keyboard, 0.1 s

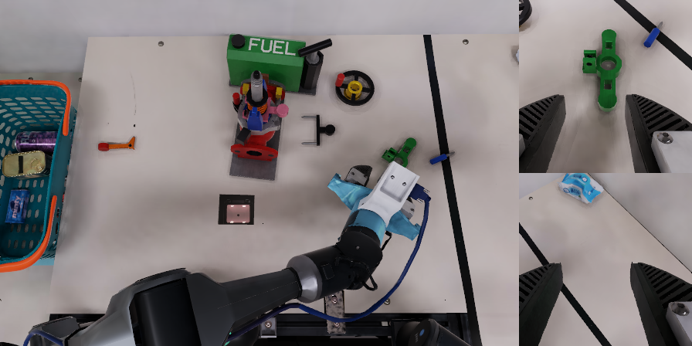R 431 429 102, 46 70 55, 78 -2 -62, 58. L 226 662 177, 43 64 63, 82 0 -57, 53. Camera 709, -1 96 28, 100 1 0

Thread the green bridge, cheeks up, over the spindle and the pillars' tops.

L> x1
